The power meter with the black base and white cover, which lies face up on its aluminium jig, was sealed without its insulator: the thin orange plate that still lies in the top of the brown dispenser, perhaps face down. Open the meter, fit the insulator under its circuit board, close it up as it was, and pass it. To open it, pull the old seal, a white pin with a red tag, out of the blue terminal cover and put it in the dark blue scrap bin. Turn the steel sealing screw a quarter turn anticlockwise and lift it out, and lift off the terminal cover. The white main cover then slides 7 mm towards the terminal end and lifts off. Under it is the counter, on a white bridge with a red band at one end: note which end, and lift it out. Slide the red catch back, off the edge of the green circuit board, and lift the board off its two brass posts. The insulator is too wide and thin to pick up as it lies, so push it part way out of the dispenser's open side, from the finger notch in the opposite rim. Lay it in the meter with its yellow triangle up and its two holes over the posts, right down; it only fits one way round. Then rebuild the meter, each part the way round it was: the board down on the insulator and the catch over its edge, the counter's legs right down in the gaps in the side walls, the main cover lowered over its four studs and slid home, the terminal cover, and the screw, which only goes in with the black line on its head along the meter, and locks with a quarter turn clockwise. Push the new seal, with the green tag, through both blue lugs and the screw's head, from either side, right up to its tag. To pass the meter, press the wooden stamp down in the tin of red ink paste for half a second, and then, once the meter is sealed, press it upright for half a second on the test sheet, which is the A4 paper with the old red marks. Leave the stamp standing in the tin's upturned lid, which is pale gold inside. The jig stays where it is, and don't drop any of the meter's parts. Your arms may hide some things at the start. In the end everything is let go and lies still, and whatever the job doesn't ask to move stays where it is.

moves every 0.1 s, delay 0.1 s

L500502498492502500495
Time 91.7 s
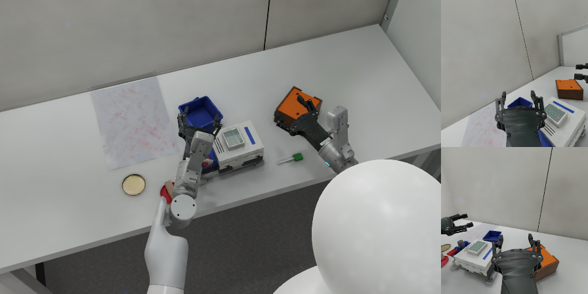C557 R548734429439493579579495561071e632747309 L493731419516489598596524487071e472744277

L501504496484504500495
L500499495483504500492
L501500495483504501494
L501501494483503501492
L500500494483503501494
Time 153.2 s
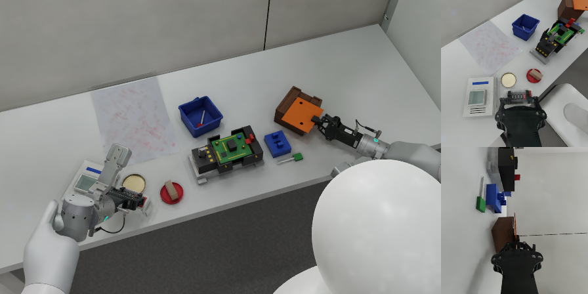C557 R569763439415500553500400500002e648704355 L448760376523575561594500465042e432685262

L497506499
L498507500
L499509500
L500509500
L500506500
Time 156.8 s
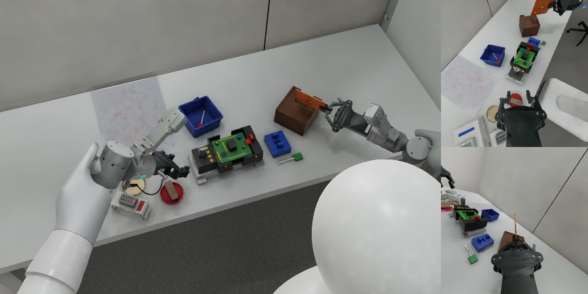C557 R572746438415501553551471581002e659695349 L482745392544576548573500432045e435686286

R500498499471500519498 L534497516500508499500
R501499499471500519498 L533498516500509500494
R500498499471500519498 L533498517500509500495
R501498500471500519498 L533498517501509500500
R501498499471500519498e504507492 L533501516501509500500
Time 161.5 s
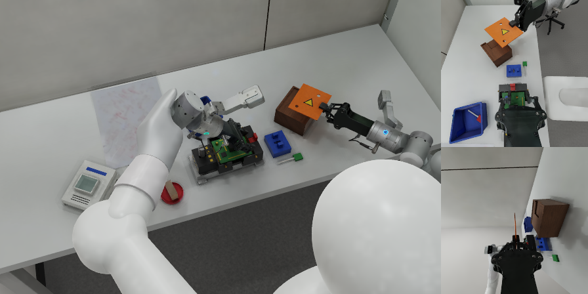C557 R572746438415500553500600500002e662707340 L522753414562575523535499406041e461690325

L483501502
L486500501
L489500501
L490500501
L490500501
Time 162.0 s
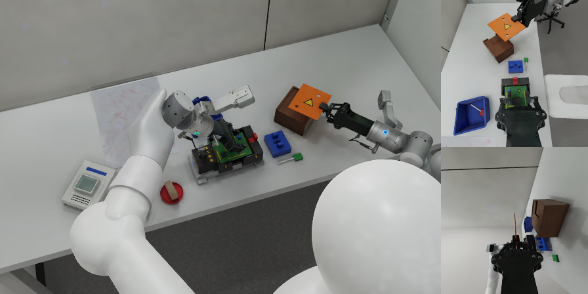C557 R572746438415500553500600500002e662707340 L517754414562575523535499406041e460690324

L489500501
L490500501
L494500501
L497499501
L497499501
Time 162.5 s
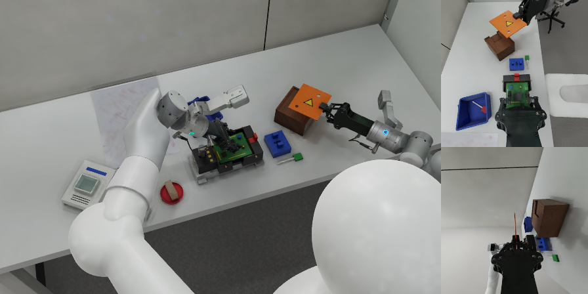C557 R572746438415500553500600500002e662707340 L514754414562575523535499406041e460690324

L498499501
hold
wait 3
L499505500
L499510500
L501512499
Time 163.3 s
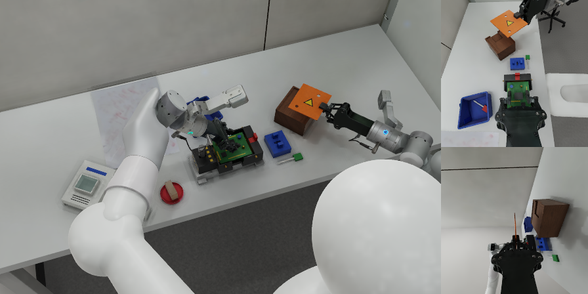C557 R572746438415500553500600500002e662707340 L513755415561576524536500407041e460690324

L502511499
L501509499
L501510499
L501507499
L501506499
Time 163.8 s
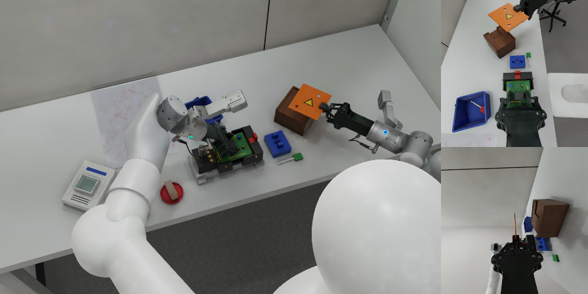C557 R572746438415500553500600500002e662707340 L513759415561576523536500407041e461692324

L501506500
L501505499499501500460
L502503499499501500460
L501501500500500500471
L501501500500500500475
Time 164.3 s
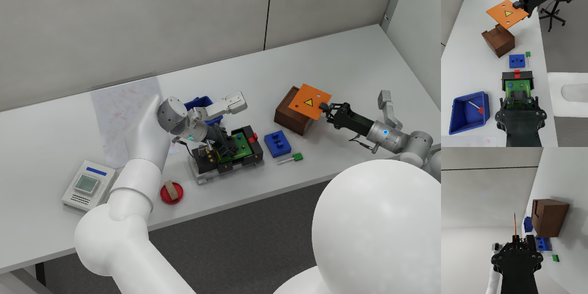C557 R572746438415500553500600500002e662708339 L513760414561576522535500406026e462692325

L501501500500500500475
L501501500500500500475
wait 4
R487501493500506500498 L501494500
R474503487500511500498 L502486500
R473505483499508501498 L502485500
R474506483499507500498 L500480500
R472505485499509500498e491527485 L497477499
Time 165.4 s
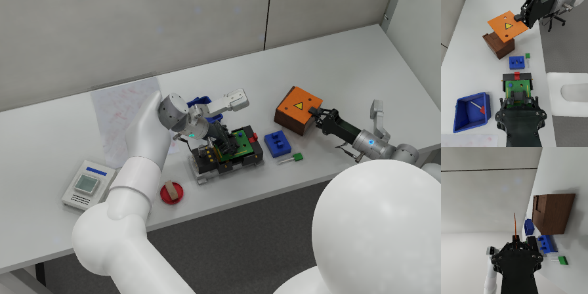C557 R563747434424500565501600501002e661713335 L514756414561576522534499406026e461690324

R464505480499508501498e486535482 L495472501
R479504487499506501498 L496481500
R479505487499505500498 L489482497
R475504487500508500498e480529486 L481481493
R464506479499508501498e472537483 L476476493
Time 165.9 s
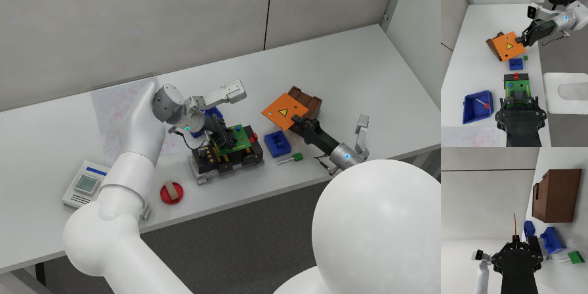C557 R549748427432500574502600501002e655725330 L509746413561576522534500406026e458686322

R479505487498506502498 L485483496
R479504488499506501498 L482491494
R474505487500509499498 L476496490
R463506479499508500498e464527490 L467496489
R476503487500505501498e476518491 L479496493
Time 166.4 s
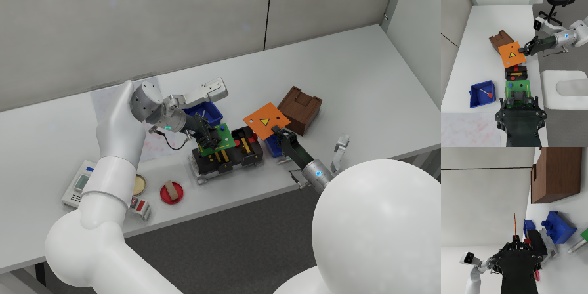C557 R536750421444500583502600501002e642737326 L498742409561576522535500406026e452683317

R478505488499506501498 L480500493e493493493
R475508487500509499498 L476504491e492494491
R463506480499508501498 L467507489
R477505487499505501498 L479503493
R480505490500504500498 L491501497
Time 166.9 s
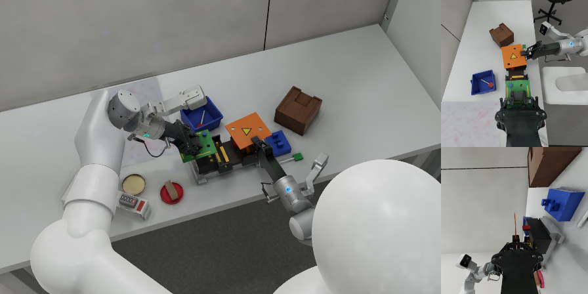C557 R524752414454500589500600500002e627745323 L488744405561576523535500406026e449682313

R483506492500506499498
R478506488499505500498
R483505491500504500498e475507489
R486505492500503500498e479506489 Le501493501
R491506494499503500498 Le501492501
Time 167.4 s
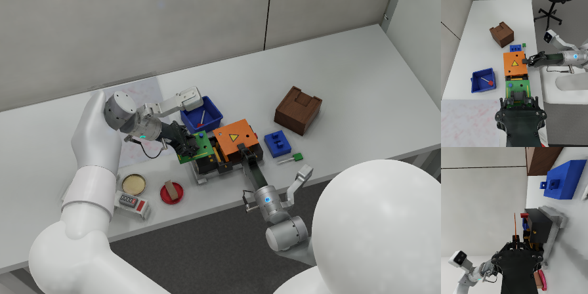C557 R516754410462500593500600500002e616748320 L488744404562575522535499406026e448682313

R493504496 L498499501
R495503497 L501499501
R498503498
R500506499
R500509499e495502492
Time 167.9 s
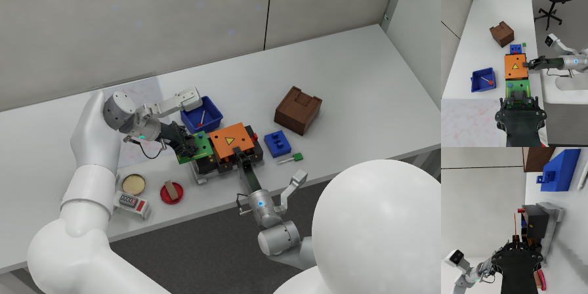C557 R514756410464500593500600500002e612748318 L487744404561576522535499406026e448680313

R500510499e495502492
R501506499 Le501493501
R501503499 Le501494501
hold
hold
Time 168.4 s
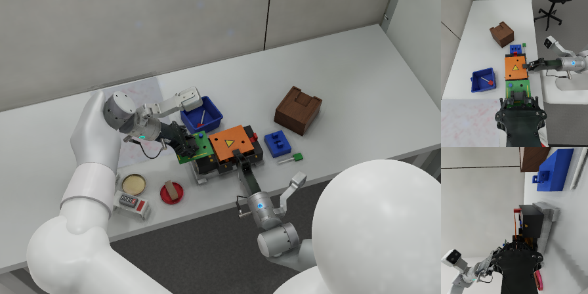C557 R514758410464500593501600500002e611749317 L487744405561576523535500406026e448679313

hold
hold
hold
hold
hold
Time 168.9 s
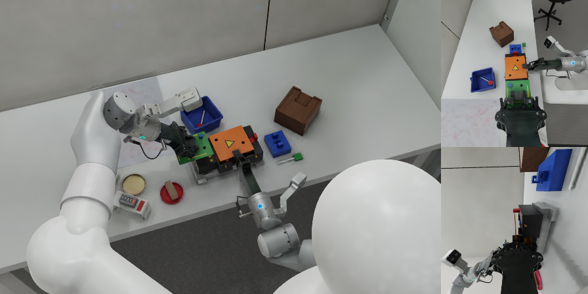C557 R514759409464500593501600500002e611749316 L487744404561576522535499406026e448679313

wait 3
R500502500500502500498
R501505499
R500506498500502501498
R500507498500503501498
R499508498
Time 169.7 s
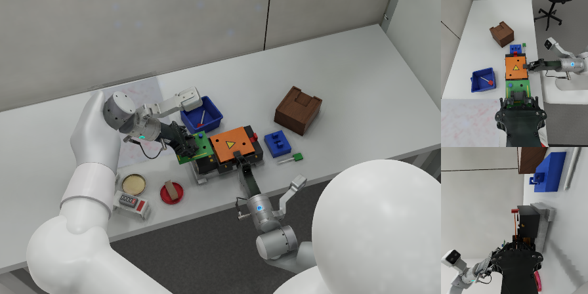C557 R515760409467499594500600501002e609749315 L487744405561576522535500406026e448679313

R500508499
R500508500
R499508500
R500509500
R500509500
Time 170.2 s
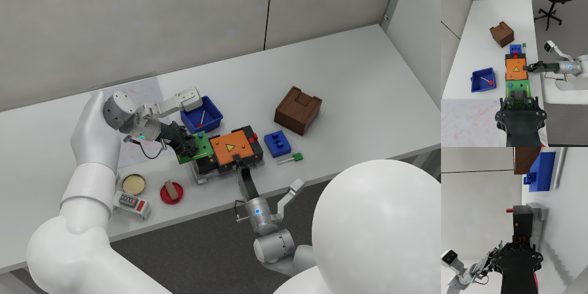C557 R515764409467499594499600501002e607750313 L487744405561576522535500406026e448679313

R500506500
R500503500
Re502499504
Re502499504
hold
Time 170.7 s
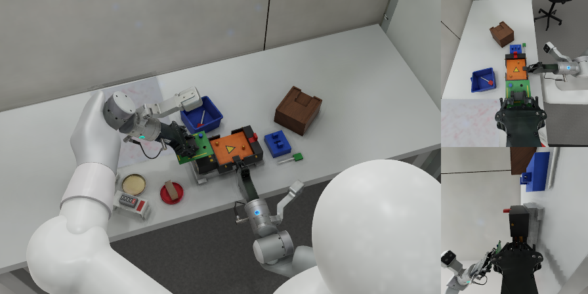C557 R515765409467499595499600500002e607750313 L487744405561576522535500406026e449678314

hold
hold
R500501500500500500514 L508489503
R500501500500500500509 L517478506
R500500500500500500506 L528483510
L534495512
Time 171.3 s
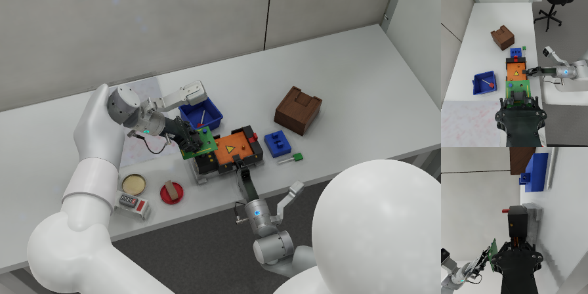C557 R515766409468500595500600500011e607750314 L494739408561576523535500406026e451677316

L532502509
L531509508
L530516509
L528518508
R503500490e508500499 L521523506
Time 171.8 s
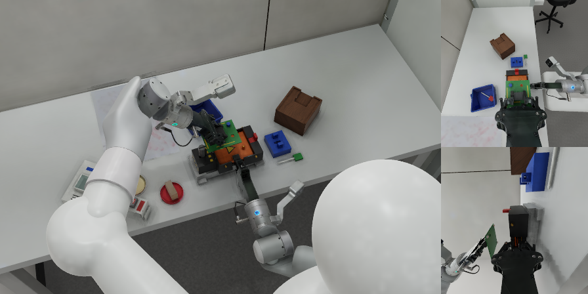C557 R515765409468500595500600500011e608750314 L508743413561576523535500406026e456679321

R506500482e512501494 L514526504
R506501480 L511526502
R505502484 L508521501
R504502486 L504514500
R504501487 L501508499
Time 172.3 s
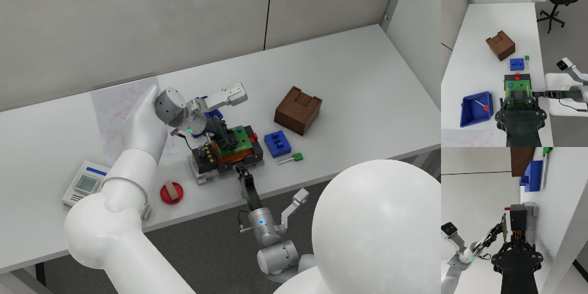C557 R517765401468499595499600500011e611750311 L513753414561576523535500406026e460684325

R504501488 L499505499
R503501490e504501487 L500505499
R503501491e502501487 L500505499
R503502492 L500504499
R502501492 L499504499
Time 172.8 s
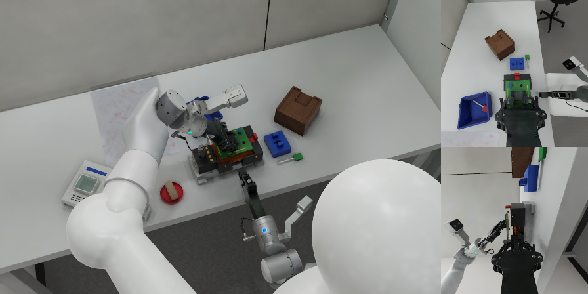C557 R519765396467499595499600500011e613750307 L513754415561576523535500406026e461684325

R503501493 L500504499
R502501495 L500504499
R501501497 L500503499
Re499501494 L499502499
L500502498
